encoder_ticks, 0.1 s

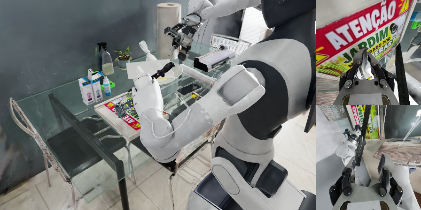R joints -127 83 143 -86 120 45 31, 399 96 320, 13 50 -85, -21 -83 -52, 67. L joints 62 -33 -53 -108 -91 57 32, 484 283 60, 52 -14 -84, 81 -23 54, 0. Camera -252 825 727, 60 -56 -57, -69 -73 0
607,2995,3677,1074,3415,2555,2396,67,2755,1672,1442,821,1018,2697,2412,0

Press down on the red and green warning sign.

586,3008,3653,1118,3498,2569,2422,66,2735,1668,1465,845,1032,2700,2386,0
